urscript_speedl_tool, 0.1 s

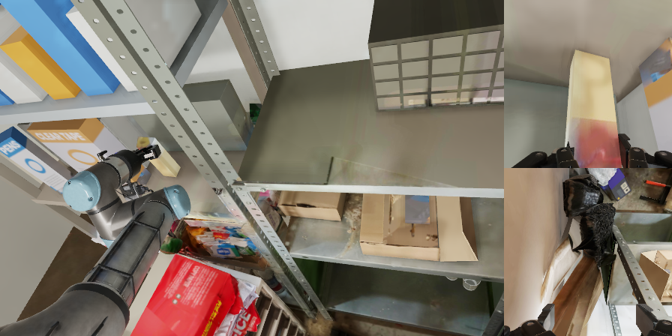R 406 501 130, 11 88 46, -97 -1 26, 87. L -543 596 674, 0 53 85, -100 0 0, 47. Camera 929, -27 73 63, 94 35 0

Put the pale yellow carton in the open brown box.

speedl(in_tool([0.000, 0.000, 0.000, 0.00, 0.00, 0.00]), a=5) # right
rq_move(2) # right
speedl(in_tool([-0.025, -0.004, -0.033, 0.00, 0.00, 0.00]), a=5) # left
rq_move(234) # left
